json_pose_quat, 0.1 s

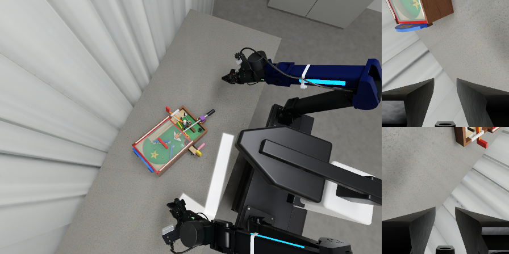R 327 -285 213, 76 0 -66, 53 59 61, 30. L 330 311 215, 76 2 -65, -55 55 -63, 30. Camera 303 190 962, 11 -26 -96, -92 -39 0
{"right": {"position": [0.327, -0.285, 0.213], "rotation": [0.370, 0.412, 0.811, 0.189], "gripper": 0.030}, "left": {"position": [0.330, 0.311, 0.215], "rotation": [0.373, -0.434, 0.798, -0.190], "gripper": 0.030}}

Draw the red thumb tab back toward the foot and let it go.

{"right": {"position": [0.329, -0.284, 0.218], "rotation": [0.380, 0.408, 0.808, 0.193], "gripper": 0.029}, "left": {"position": [0.331, 0.310, 0.221], "rotation": [0.381, -0.429, 0.794, -0.200]}}
